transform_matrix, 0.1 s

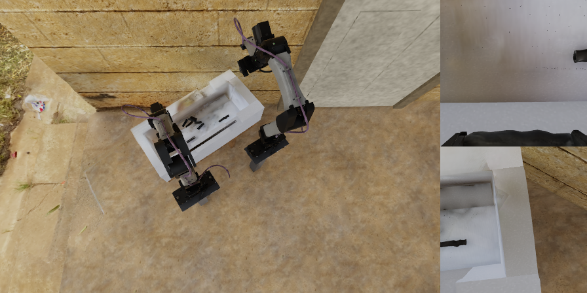R 270 -261 748, 45 -3 -89, -4 -100 1, 87. L 247 183 518, -2 0 -100, 3 -100 0, 49. Camera -211 201 1585, 27 -17 -95, -54 -84 0
right matrix: 0.894 -0.043 0.445 0.270 -0.035 -0.999 -0.028 -0.261 0.446 0.009 -0.895 0.748; gripper: 0.087
left matrix: 0.999 0.028 -0.017 0.247 0.028 -1.000 -0.002 0.183 -0.017 0.002 -1.000 0.518; gripper: 0.049

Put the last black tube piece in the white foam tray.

right gripper: 0.088
left matrix: 0.999 0.045 0.001 0.251 0.045 -0.999 0.001 0.173 0.001 0.000 -1.000 0.482; gripper: 0.045
